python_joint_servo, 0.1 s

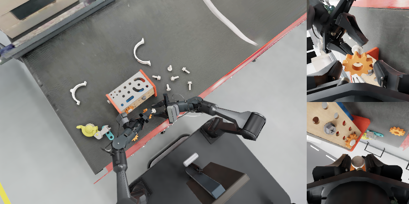R joints 17 75 -29 -70 -40 22, 281 -68 157, 54 78 -32, -81 39 -43, 25. L joints -20 87 -59 -71 46 18, 289 -12 187, 22 -84 -49, 8 52 -85, 55. Camera 165 47 1021, 18 -15 -97, -64 -77 1
right.servo_j([0.291, 1.306, -0.510, -1.224, -0.701, 0.389])
right.gripper.move(0.025)
left.servo_j([-0.343, 1.516, -1.023, -1.242, 0.799, 0.308])
left.gripper.move(0.055)

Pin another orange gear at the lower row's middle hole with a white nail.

right.servo_j([0.291, 1.306, -0.510, -1.226, -0.701, 0.391])
right.gripper.move(0.000)
left.servo_j([-0.357, 1.510, -1.017, -1.237, 0.776, 0.299])
left.gripper.move(0.014)
